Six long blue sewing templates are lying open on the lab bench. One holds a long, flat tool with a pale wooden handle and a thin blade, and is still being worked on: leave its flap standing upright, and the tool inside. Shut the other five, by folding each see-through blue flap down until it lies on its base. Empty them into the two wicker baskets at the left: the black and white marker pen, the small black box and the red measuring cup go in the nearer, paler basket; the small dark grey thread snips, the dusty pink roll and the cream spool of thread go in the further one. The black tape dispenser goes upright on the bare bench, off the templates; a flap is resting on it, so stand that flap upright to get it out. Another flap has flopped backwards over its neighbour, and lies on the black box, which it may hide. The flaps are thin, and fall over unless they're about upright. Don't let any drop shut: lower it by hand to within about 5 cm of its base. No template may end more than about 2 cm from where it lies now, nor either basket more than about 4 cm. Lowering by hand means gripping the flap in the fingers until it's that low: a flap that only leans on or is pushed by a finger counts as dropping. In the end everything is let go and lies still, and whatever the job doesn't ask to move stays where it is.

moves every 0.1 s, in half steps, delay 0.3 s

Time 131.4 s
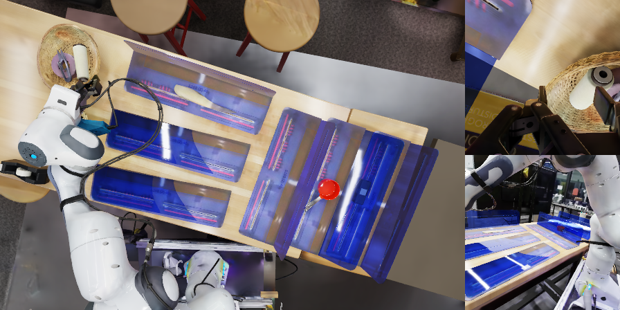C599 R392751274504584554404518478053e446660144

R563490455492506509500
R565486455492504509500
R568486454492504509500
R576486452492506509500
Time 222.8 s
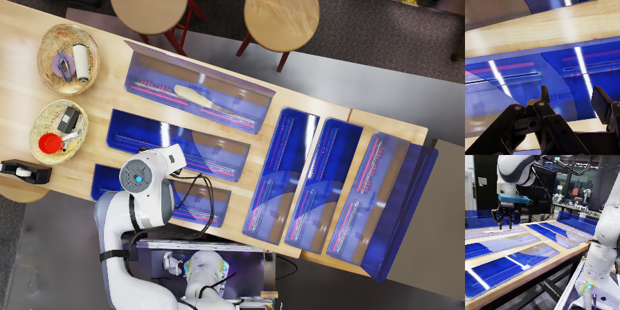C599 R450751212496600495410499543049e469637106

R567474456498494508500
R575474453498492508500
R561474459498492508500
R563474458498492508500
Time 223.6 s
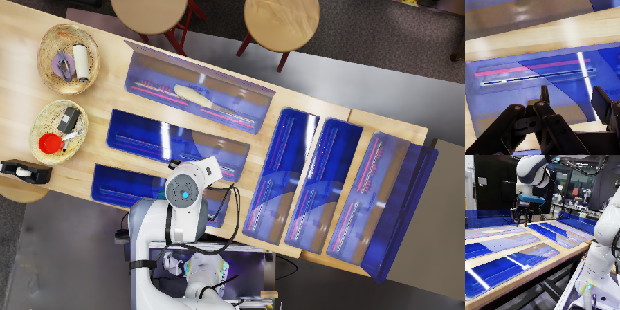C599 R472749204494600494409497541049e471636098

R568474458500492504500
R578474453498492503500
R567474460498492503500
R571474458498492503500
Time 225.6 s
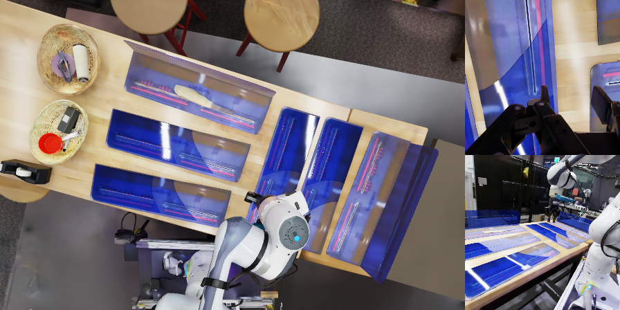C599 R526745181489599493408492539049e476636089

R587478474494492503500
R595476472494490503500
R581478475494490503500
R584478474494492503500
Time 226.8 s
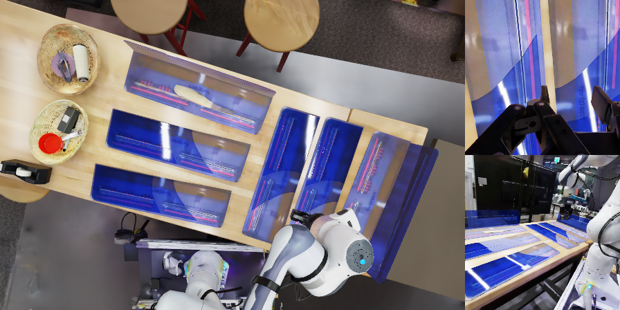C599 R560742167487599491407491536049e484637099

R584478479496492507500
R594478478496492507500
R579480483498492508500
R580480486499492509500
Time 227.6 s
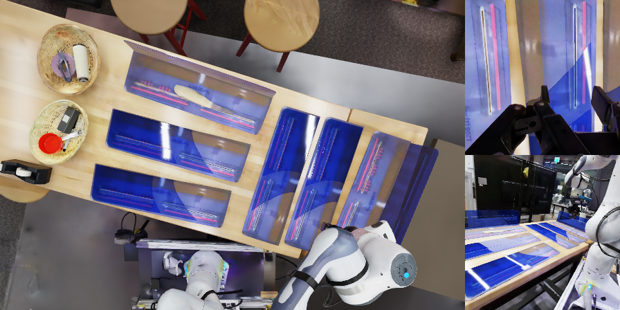C599 R583740157487598487406492534049e492640109

R583482488501492510500
R591482486502492508500
R577484491502492508500
R579484490502494508500
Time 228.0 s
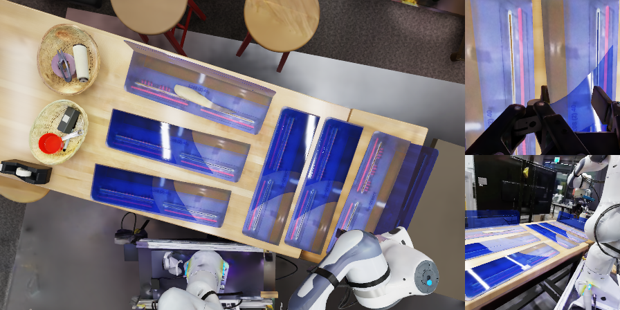C599 R596739152486598486406492534049e499643115

R582484490501492510500
R593482487501492510500
R579486490502492508500
R584488491502492508500
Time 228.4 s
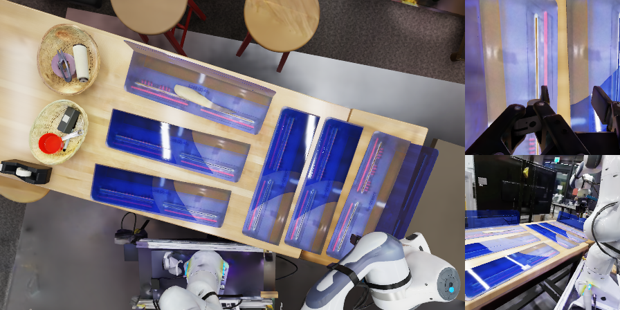C599 R605738149486598485406491533049e505647120

R587488490504492509500
R595486488504492509500
R580488493504492509500
R583490492504492509500
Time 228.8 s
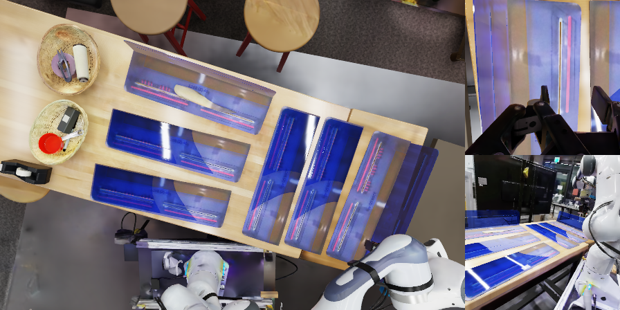C599 R617737144485597484406491533049e513653123

R585492493504492509500
R590492492504492509500
R579494495505492507500
R557514498505490507500
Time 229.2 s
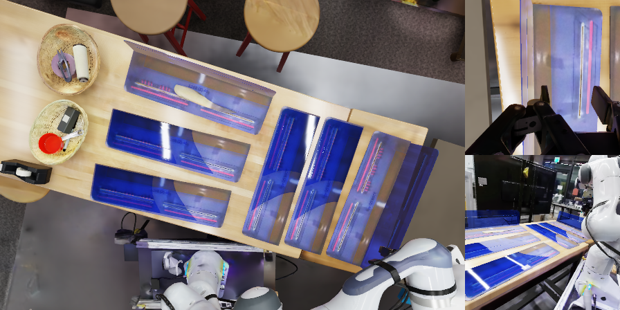C599 R629736139483597482406490533049e524663125

R536530502508490507500
R518532508508490507500
R507530511508492507500
R504524514509494505500
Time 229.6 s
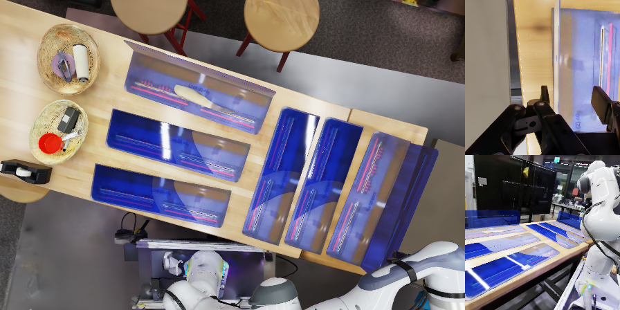C599 R637737136483597481406490533049e532670125

R504520514510494503500
R504518514511494502500
R502520513512494503500
R498520511512494503500
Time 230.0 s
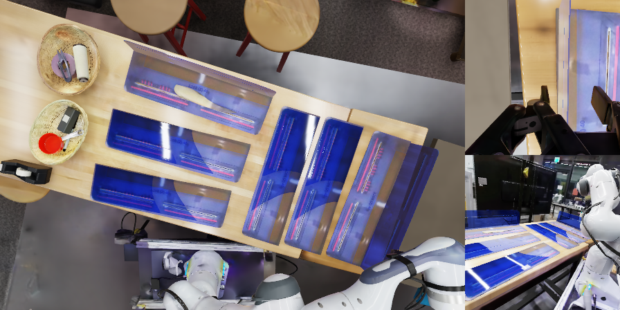C599 R638742135481596480406488532049e534673125

R496520511512494503500
R495516513512494503500
R493508517511494504500
R493502519511494504500
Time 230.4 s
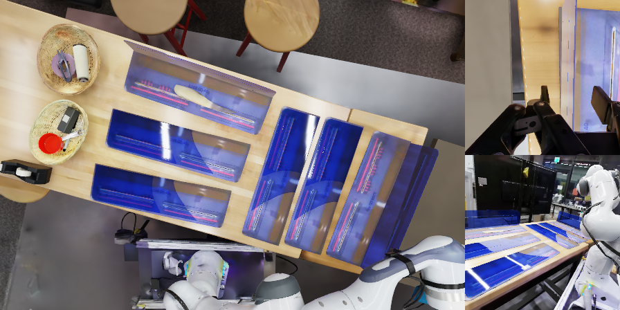C599 R638745135482596480406489532049e534673125

R493498519512494503500
R494496518512494503500
R494496518512494503500
R494496515510494503500
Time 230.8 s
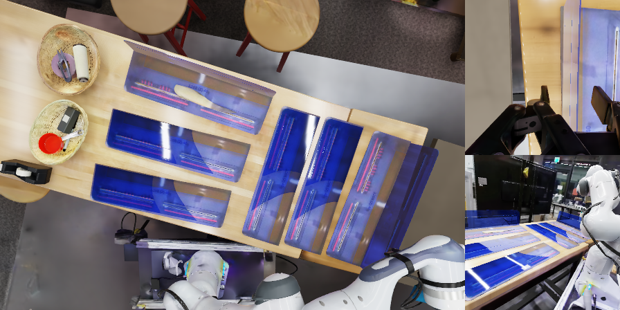C599 R638746134481596480406489532049e534673125

R495496509508496502500
R496496502
R497496501
hold
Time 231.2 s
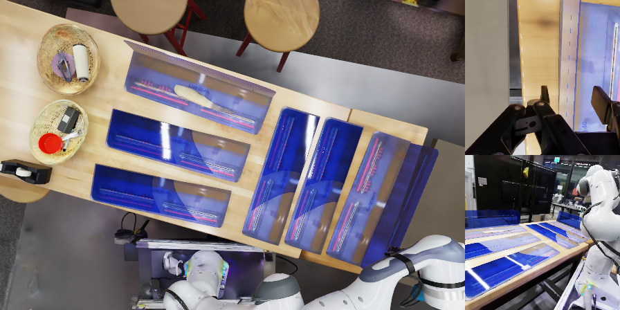C599 R638746137481597483405487529049e534673125

hold
hold
hold
hold
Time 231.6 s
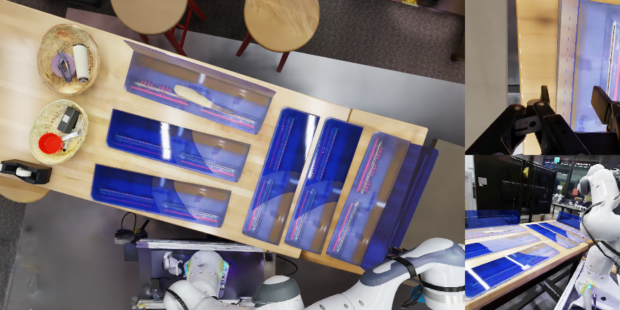C599 R637745137481597485405486529049e534672124

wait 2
R501500498498500499481
R501500498498500499481
R501500498498500499460
R501500498498500499464
R501500498498500499473
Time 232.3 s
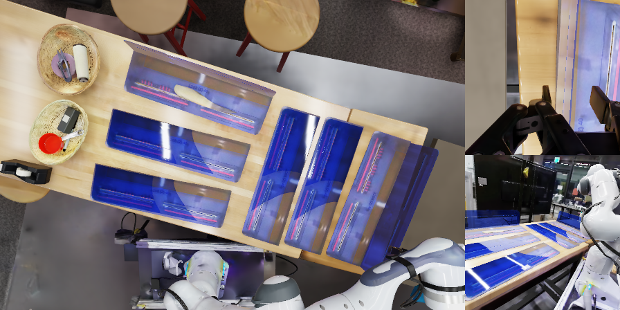C599 R637746137481597485405485528036e534672124

R501500498498500499483
R501500498498500499492
hold
hold
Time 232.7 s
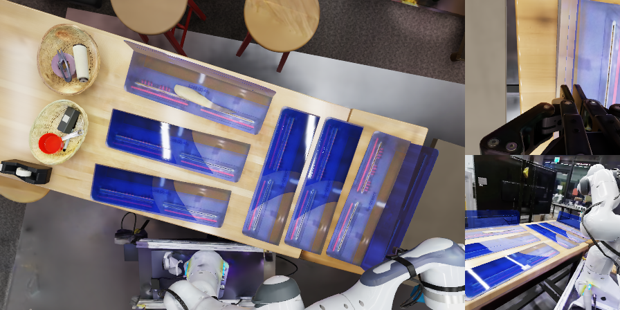C599 R637746137481597485405485528003e534672124

hold
hold
hold
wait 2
R497500501499500495497
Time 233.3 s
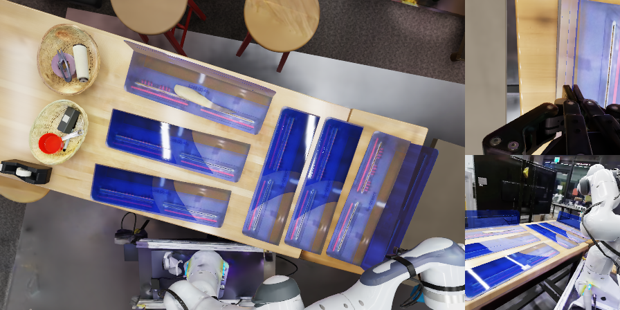C599 R637746137481597484405486528003e533672125

R493500500496500491497
R485500503495502485497
R474500506493502480497
R459500507489504471497
R447500509489504463497
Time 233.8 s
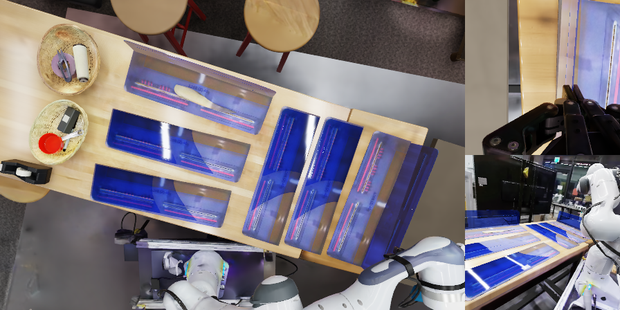C599 R637745137484597483405489528003e530669126

R431504511489504459497
R422506511488504456497
R416510509489504455497
R416512509492504454497
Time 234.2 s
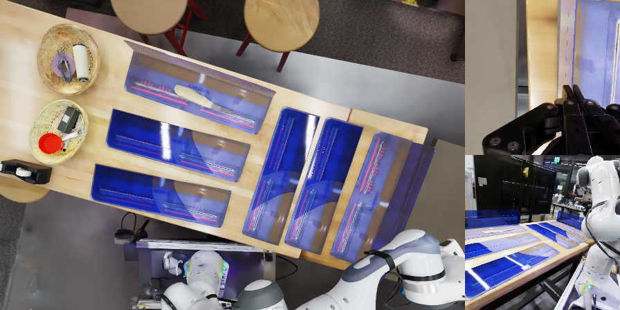C599 R635745139502597476404509528003e519659127

R419516509492502454497
R422518508494502455497
R426520508494502455497
R432520507494504455497
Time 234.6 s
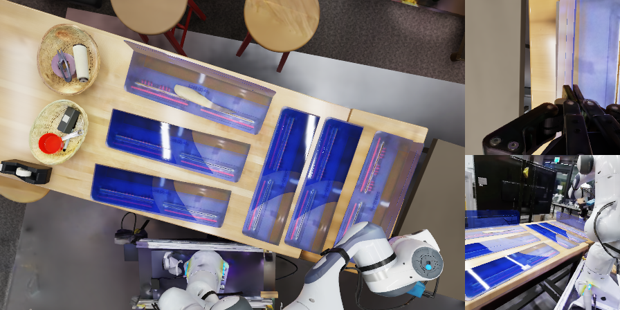C599 R626747141526591468410535526003e504649124

R440520505492504454497
R447522504492504454497
R455524502490504453497
R462526501490504453497
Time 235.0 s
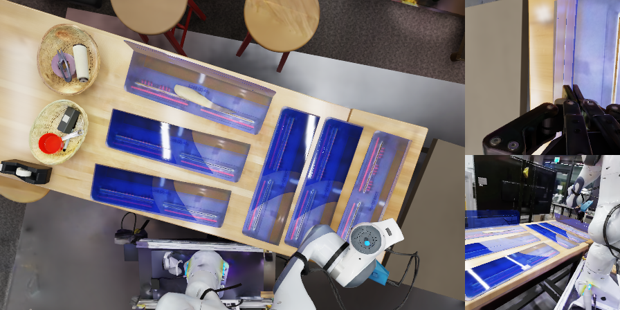C599 R616753144550578461423560522003e495643120

R469528501488504452497
R475528499487506454497
R490518497490508462497
R501514494489508463497
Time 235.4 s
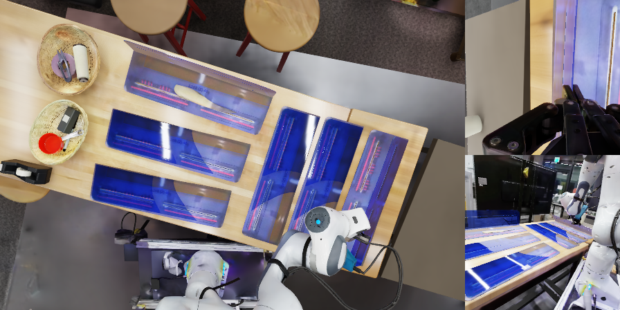C599 R609758146565564459437575518003e492643121

R508510493489508466497
R511508493488506468497
R515502490490506473497
R517502491491506476497
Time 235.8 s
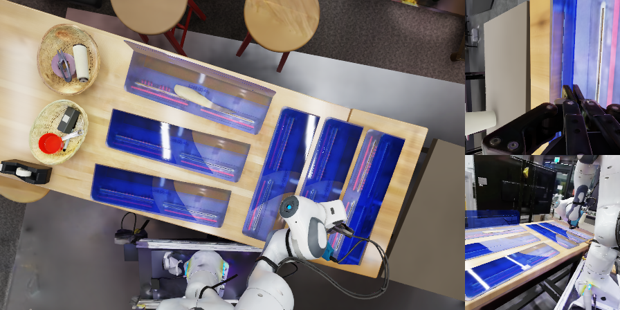C599 R604762147574552457449585516004e489645126

R517500491491506476497
R517502491491506476497
R519498490491506479497
R519498490493506480497
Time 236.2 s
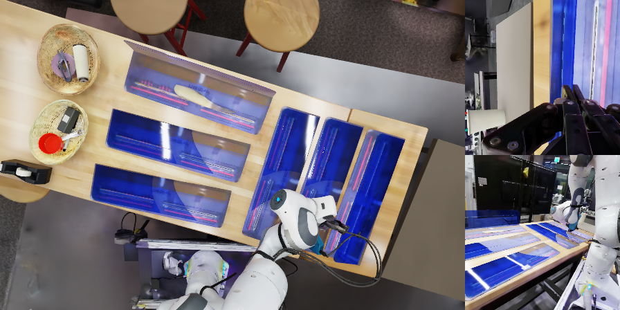C599 R603765147578544456457589513004e488647133

R521498491492506482497
R521494491493506484497
R524490491494506487497
R526488492495506488497
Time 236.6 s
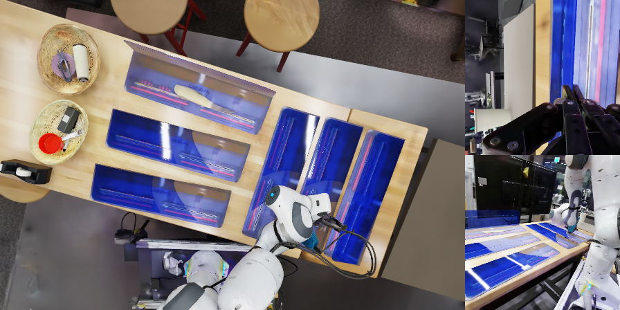C599 R602767147580539455462592512004e487650137

R526486492496506491497
R527486493496506491497
R526486494498506492497
R523486497498504492497
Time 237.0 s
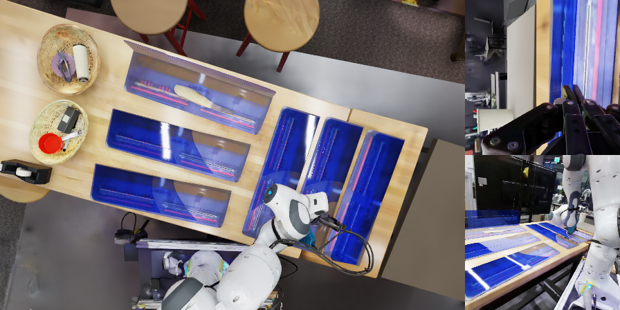C599 R602768147581536454464593511004e487651139

R518490501
R509492505
R503492506
R500492507
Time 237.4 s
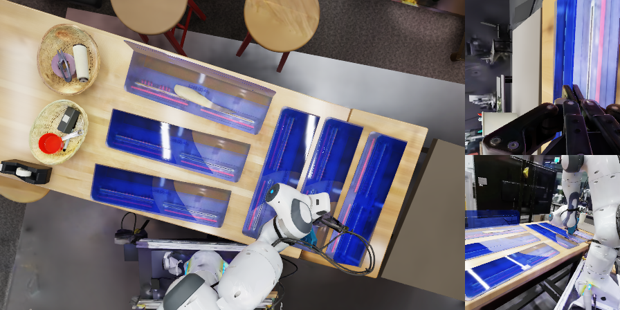C599 R604767145581533452468594510003e487652141

R499492506
R498492503
R497494501
R497496501
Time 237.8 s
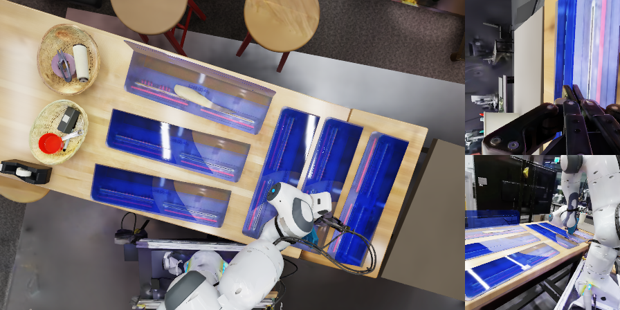C599 R605767146581532452468594510003e488653142

R496496500
R496496500
R496496500
R496496500
R496496500
R498498499
R498498499
hold
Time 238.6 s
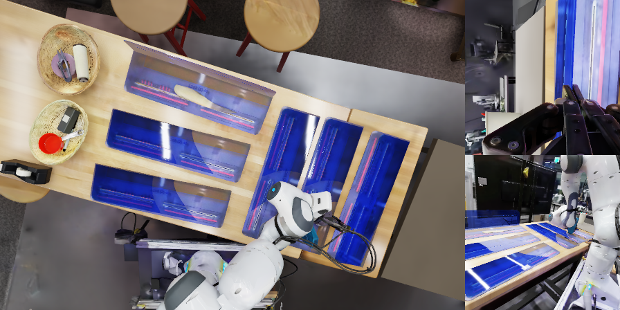C599 R605766146581532451469595510003e488653141

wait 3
R498502496
R498502496501500503514
R498502496501500503513
R499502497499500502512
R498504499
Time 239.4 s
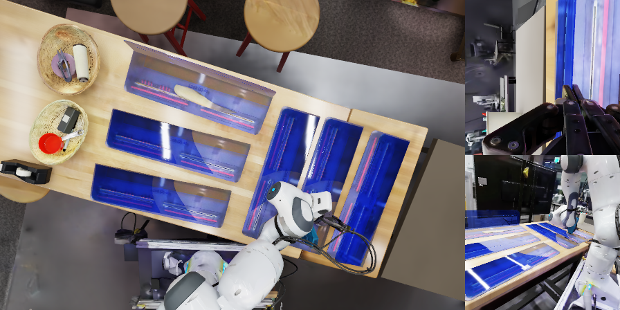C599 R605766146581532452469594511004e488653141

R498506499
R498504499
R500504500
hold
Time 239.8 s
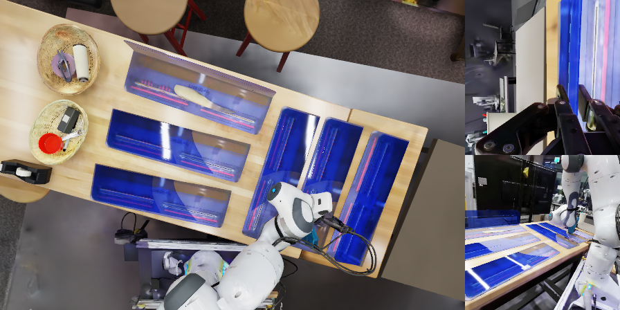C599 R605765146581532451469594511016e488652140

hold
hold
hold
R496502502
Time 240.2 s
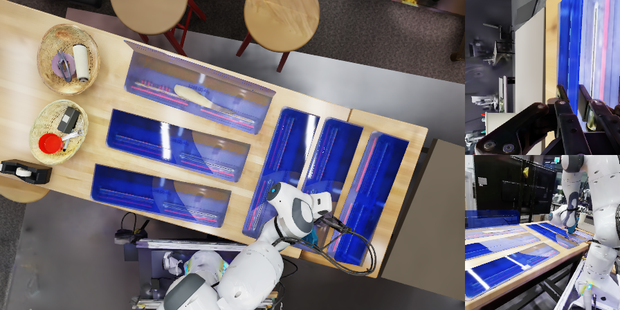C599 R605766146581532451468594510016e487652140

R494502503
R471496511
R452490516
R445454519
R445418519
R458390513509502512532
R467376504518502524532
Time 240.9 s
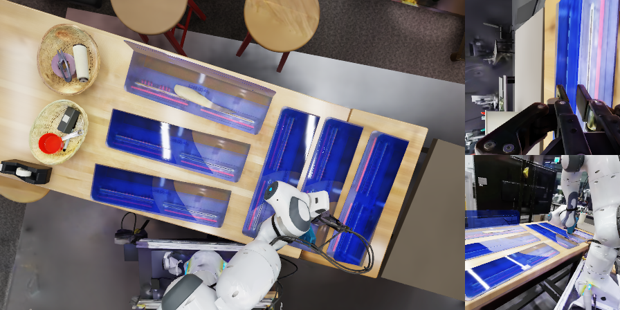C599 R600763148582531451469595508016e486649136

R476374493528502539540
R479376488533502547540
R477412487528502539540
R481448489520500525540
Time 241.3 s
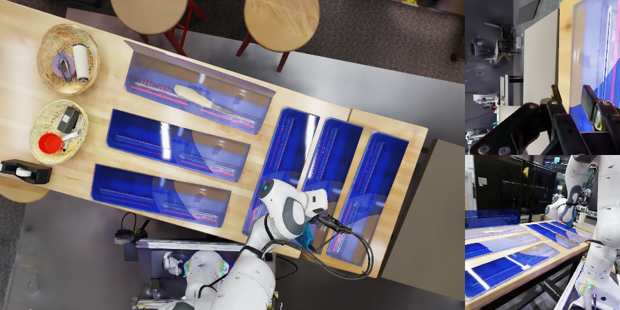C599 R598749151580537452464593512037e485643122

R484480491511500513531
R487500495504500505522
R492504498500502500513
R497502498
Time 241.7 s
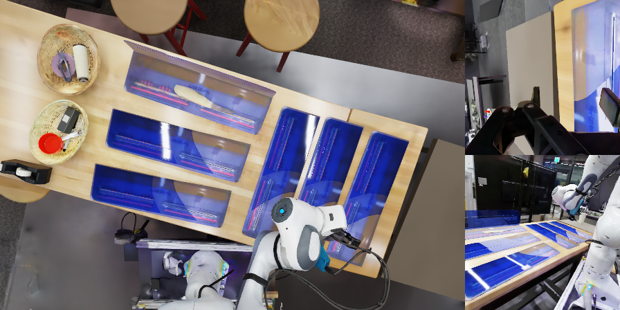C599 R596737150572555457449583522079e488637099

hold
R502496501
R502496501
R503496502
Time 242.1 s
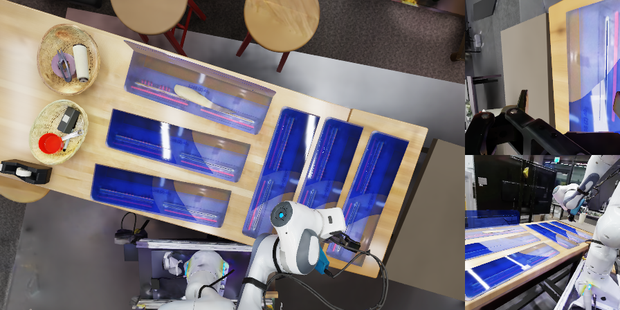C599 R595738149571555457449583522087e488637097

R503498502
R504498500
R504498500
R504498500
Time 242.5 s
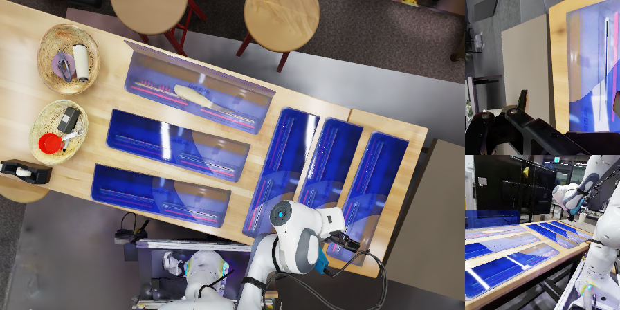C599 R594738150571555457449583522087e488637097

R504498500
R503498502
hold
hold
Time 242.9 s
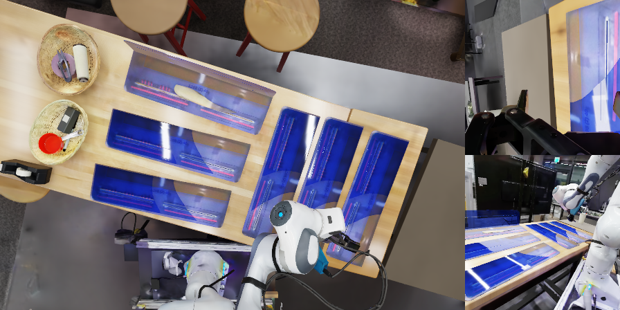C599 R595738149571555457450583523087e488637097

hold
hold
hold
hold
hold
